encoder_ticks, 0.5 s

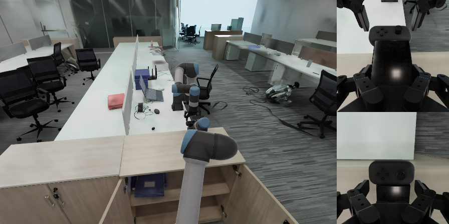R joints -101 -68 77 -98 -90 168, -61 -156 518, 0 -1 -100, -100 -9 0, 80. L joints -203 -41 77 -168 -75 -16, -70 -80 484, 6 -70 -71, -100 -8 0, 69. Camera 195 1022 1342, -4 -85 -53, -100 4 0
893,1271,2919,935,1025,3965,80,-257,1579,2928,132,1200,1867,69

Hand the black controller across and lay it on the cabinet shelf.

784,1067,3146,911,1024,3855,80,-298,1412,3242,8,1222,1829,30
